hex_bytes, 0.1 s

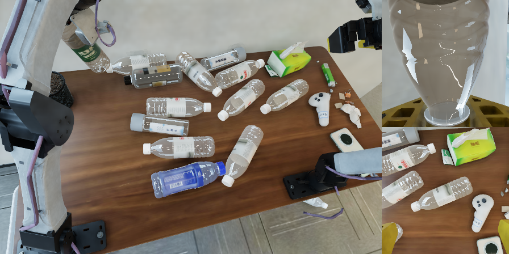R 446 368 453, -13 88 46, 97 1 24, 94. L -279 374 480, -69 61 40, -37 17 -91, 30. Camera 671, 10 88 46, 99 -12 0

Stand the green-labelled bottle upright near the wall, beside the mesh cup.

8008008008008008000008777B98277F37C1845FFF
